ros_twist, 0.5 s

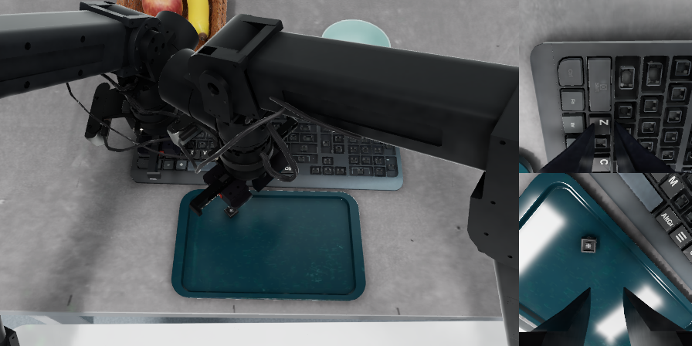R 237 16 81, -1 -1 -100, 70 -71 0, 24. L 343 141 28, 7 -1 -100, 100 -4 7, 12. Camera -33 5 623, 48 0 -87, -1 -100 0

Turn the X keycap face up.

right_twist: {linear: {x: 0.002, y: 0.005, z: 0.028}, angular: {x: 0.01, y: 0.00, z: 0.54}}
right_gripper: {position: 0.023}
left_twist: {linear: {x: -0.020, y: 0.004, z: 0.050}, angular: {x: -0.29, y: -0.28, z: -0.48}}
left_gripper: {position: 0.023}
